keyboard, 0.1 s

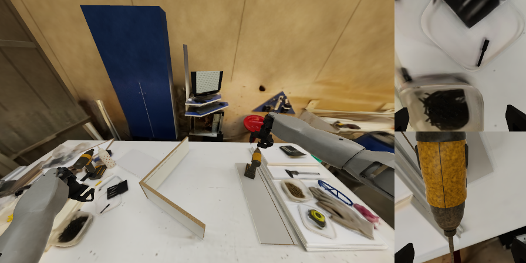R 423 515 568, 5 99 10, -88 -1 47, 89. L -633 667 292, 0 100 0, 98 1 -20, 89. Base. Camera 821, 0 58 82, 100 0 0

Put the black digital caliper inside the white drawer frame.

L> x1 B 5 0 0.0
